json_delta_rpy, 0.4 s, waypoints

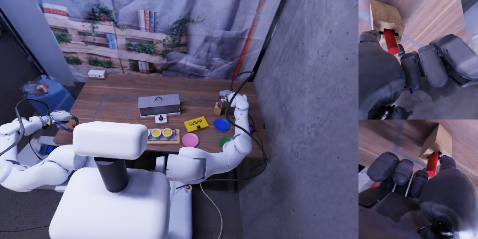R 685 -409 106, 6 7 -100, -98 20 -5, 37, tips -52 -140 241, -47 -185 240, -19 -135 144, 4 -133 147, 21 -137 140. L 381 540 104, 4 9 -100, 100 -8 3, 37, tips -83 143 217, -82 189 217, -35 142 114, -14 141 109, 7 145 107. Camera -238 -211 1100, 60 6 -80, 10 -100 0

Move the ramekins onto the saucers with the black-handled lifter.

{"right": {"position": {"x": -3.4, "y": -2.8, "z": 23.0}, "rotation": {"roll": 0.0, "pitch": -0.1, "yaw": 0.1}, "grip": 0.42}, "left": {"position": {"x": -1.7, "y": -2.3, "z": 31.0}, "grip": 0.43, "index": {"index_x": 0.3, "index_y": -0.8, "index_z": -0.1}}}
